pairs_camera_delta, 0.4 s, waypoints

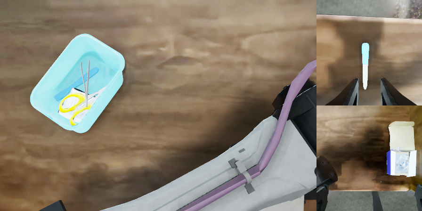R 291 -3 388, 10 -17 98, 99 0 -10, 90. L 131 102 627, -4 32 95, -100 1 -4, 23. Camera 700, -8 -30 -95

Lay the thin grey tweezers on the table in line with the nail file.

R: position x=+0 y=+0 z=+0 | L: position x=-27 y=-26 z=-25 rotation rx=+0.7 ry=-5.8 rz=-18.9 grip=-7
